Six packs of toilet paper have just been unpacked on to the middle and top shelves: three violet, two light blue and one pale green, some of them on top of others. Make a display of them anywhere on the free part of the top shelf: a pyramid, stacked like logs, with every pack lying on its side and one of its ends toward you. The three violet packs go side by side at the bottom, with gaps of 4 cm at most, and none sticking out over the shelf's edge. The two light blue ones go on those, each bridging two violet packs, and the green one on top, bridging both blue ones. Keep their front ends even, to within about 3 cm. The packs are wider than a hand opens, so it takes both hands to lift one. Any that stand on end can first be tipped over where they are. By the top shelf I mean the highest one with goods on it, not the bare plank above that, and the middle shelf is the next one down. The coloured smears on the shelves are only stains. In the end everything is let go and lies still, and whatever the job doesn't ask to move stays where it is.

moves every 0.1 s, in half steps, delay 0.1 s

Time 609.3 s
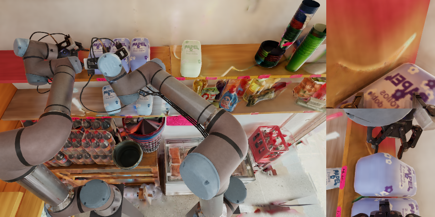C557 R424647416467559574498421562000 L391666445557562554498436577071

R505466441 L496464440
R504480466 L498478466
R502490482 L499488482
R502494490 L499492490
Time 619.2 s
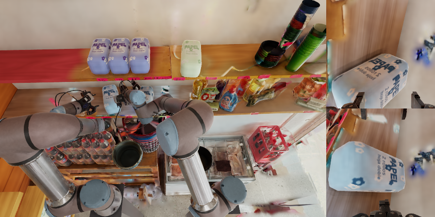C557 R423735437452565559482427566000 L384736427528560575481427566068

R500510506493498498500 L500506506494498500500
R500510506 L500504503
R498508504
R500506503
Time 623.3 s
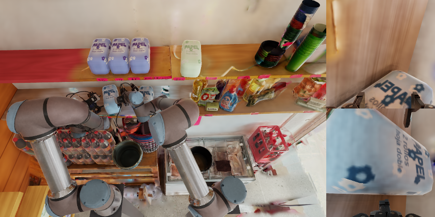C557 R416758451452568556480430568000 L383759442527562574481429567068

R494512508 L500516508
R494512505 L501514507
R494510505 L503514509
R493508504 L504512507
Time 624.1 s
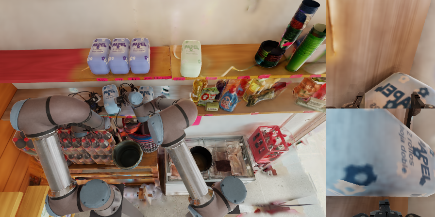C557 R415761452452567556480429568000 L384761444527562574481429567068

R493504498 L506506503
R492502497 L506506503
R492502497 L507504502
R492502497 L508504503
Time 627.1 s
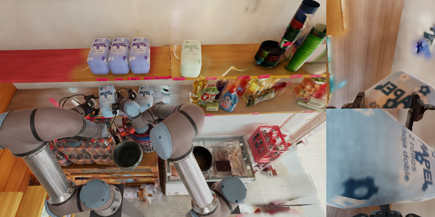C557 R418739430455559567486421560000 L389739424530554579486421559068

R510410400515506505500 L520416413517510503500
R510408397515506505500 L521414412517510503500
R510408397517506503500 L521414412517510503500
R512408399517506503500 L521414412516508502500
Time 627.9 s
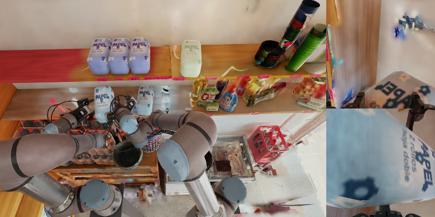C557 R421718407458548577492413549000 L392717404533543584492413548068

R513394417515504505500 L521400429516508502500
R512390423515504505500 L522396436514508500500
R513382433517504503500 L522388444516508502500
R513378441517502503500 L523382451517506501500
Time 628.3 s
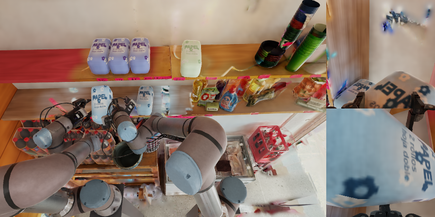C557 R423705398459542581494410543000 L394705395535538586494410543068

R513374452520502503500 L522378463517506501500
R512370464520500503500 L522376471520504501500
R512368475523500504500 L522372482521504502500
R512366486523500504500 L522370491524502502500
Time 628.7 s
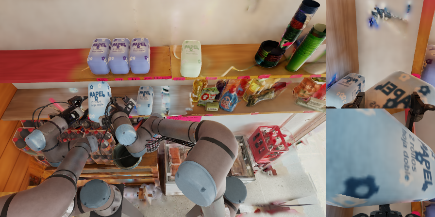C557 R425691393460535585495407536000 L396691390536532588495407536068

R513366499523498504500 L523370504524502502500
R511366509524498505500 L522370512524502502500
R511368523523498504500 L522372526521502502500
R510370534523498504500 L521374537520502501500
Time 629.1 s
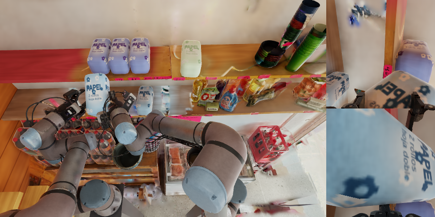C557 R428674393460525588497404526000 L398673391536523591497403525068

R510376548517498503500 L521378552516502502500
R508380558513498502500 L521384563513502502500
R508390570507498502500 L519392576508502500500
R506396577 L519400584503502500500
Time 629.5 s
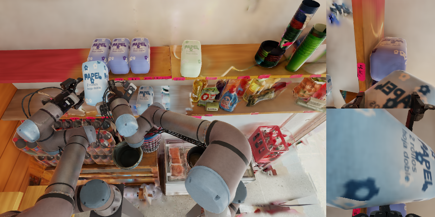C557 R429659400460519590498402520000 L400659397536517592498402519068

R506406585497498500500 L517410594496502498500
R504410592493498498500 L515414601492504497500
R504416595487500498500 L516422605486504497500
R504422598483500499500 L516426608482504498500
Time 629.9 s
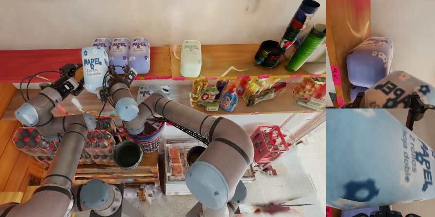C557 R431648411460520590497402521000 L401648408536518591497402520068

R504428598477500499500 L516430608477504496500
R503432596475500499500 L515436607473506498500
R499448575477500499500 L513452584476506498500
R498462551480500499500 L512468560482504498500
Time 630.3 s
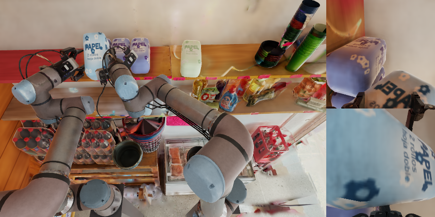C557 R432640422461527588497404528000 L402640420537525589497404528068

R496476531486500500500 L511480539487504498500
R497484517490500501500 L509488524490504498500
R495490510493500501500 L508494517493502498500
R496492507 L507496513494502500500
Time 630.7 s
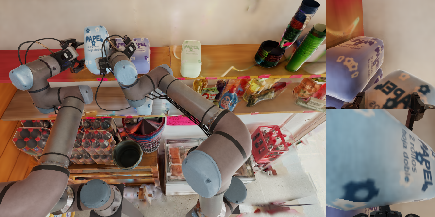C557 R432637427462533586497406535000 L402637426538530587496406534068

R494494505 L508498512
R494494503497498500500 L508498509496502498500
R494494503 L508498509
R494494503497498500500 L508498509496502498500
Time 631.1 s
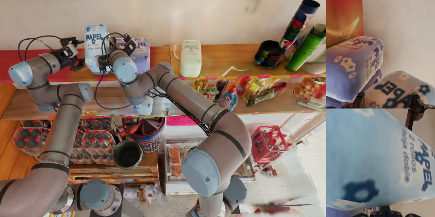C557 R432636429463535586497407536000 L403636427538531587496407535068

R494494503 L508498509
R494494503496498501500 L507500507494502500500
R493494501 L507500507
R493494501 L507500507
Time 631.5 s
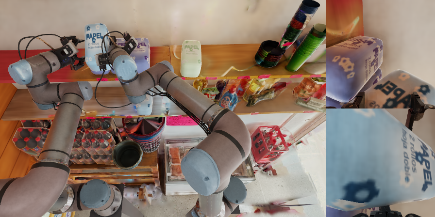C557 R432636430463536586497407537000 L403635428538532586496407537068

R493494501496498501500 L507500507
R493494501 L508500509496504498500
R494496500 L507500507
R493496498 L507502504
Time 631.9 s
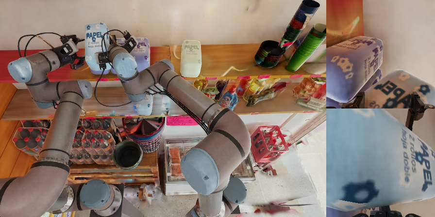C557 R432635430463537585497408539000 L403635429539534586496408538068

R493496496 L506502503
R493498496 L507502502
R493498496 L507502502
R493498496 L507502502
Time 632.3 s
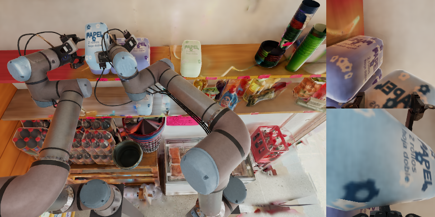C557 R432635431463537585497408539000 L403635429539534585496408539068

R493498496 L507502502
R493498496 L507502502
R494494505493500501500 L508500512494502500500
R495490515486500500500 L509496522487504498500
R496488525480500499500 L509492533482504498500
R496484531477500499500 L510490540477504499500
R497484535477502499500 L513490543476504498500
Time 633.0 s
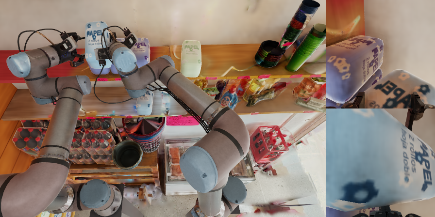C557 R432634433463541583496410543000 L403634431540537584496409542068

R499488537477502499500 L513494546475506499500
R499494537476502501500 L513500546473506498500
R497498538476502501500 L511506547473506498500
R499500537476502501500 L513510546475506496500
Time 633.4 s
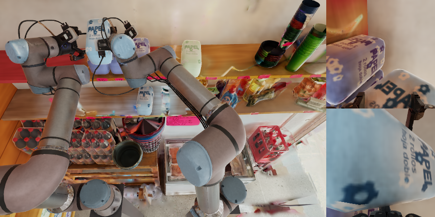C557 R433633438465551579497415553000 L403633437541546579496415552068

R499506537477502499500 L514516544476506498500
R499512534480502499500 L513520543479506498500
R498514532483502499500 L513524540482504498500
R496516528484500501500 L512524536484504498500
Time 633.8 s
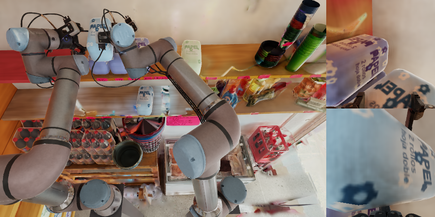C557 R434635443467558574497421561000 L404634442542553573496420560068

R496514525487500501500 L512524533486504500500
R496514523489500502500 L512522530487504498500
R497512520490500501500 L512522527489504500500
R495510518491500503500 L512520524490504498500
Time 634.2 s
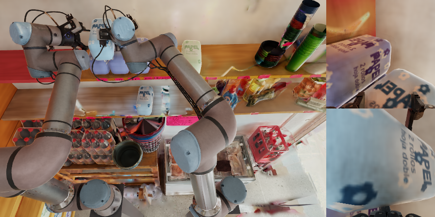C557 R434637446467562572497424564000 L404636446543556571497423564068

R495510515493500501500 L511518523490504498500
R495506513493500501500 L511516517492504500500
R494506511 L509516516493504498500
R494506508 L511514514493504498500
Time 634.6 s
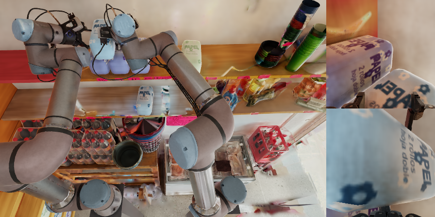C557 R434638449468564569497426567000 L405638449543559568497425566068

R494506508496500501500 L509514513494502500500
R494506505 L511514512
R494504505 L510512510
R493504504 L510512510496502498500
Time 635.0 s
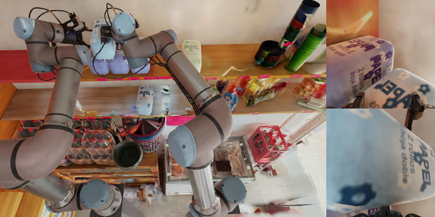C557 R434640451468566569498427568000 L405639450544560567497426568068

R493504504497498503500 L510512510
R494502503 L508512509
R493502501 L510512507
R493502501 L510510507496504498500
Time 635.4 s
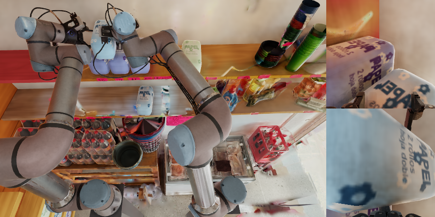C557 R434640452468566568498428569000 L405640451544561567497427568068

R493502501499500501500 L510510507
R493502501 L510510507
R493502501 L508510506
R493502501499500501500 L508510506
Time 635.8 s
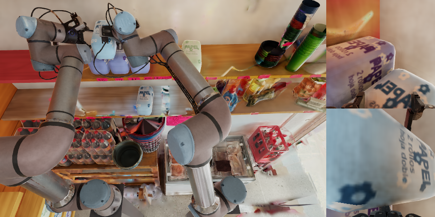C557 R435641452468567568498428570000 L405641452544561566498428569068

R493502501 L508510506
R493500501 L510508507496502498500
R493502501497498503500 L510510507
R493502501 L508510506
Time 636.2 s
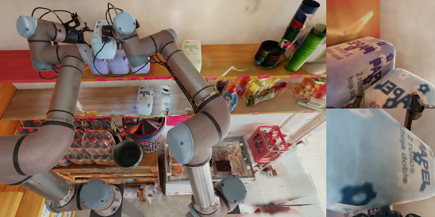C557 R435641453469567567498429570000 L405641453544561565498428569068

R493502498 L510510505
R493502498 L508510503
R493502496 L508510503
R493500496 L510508502
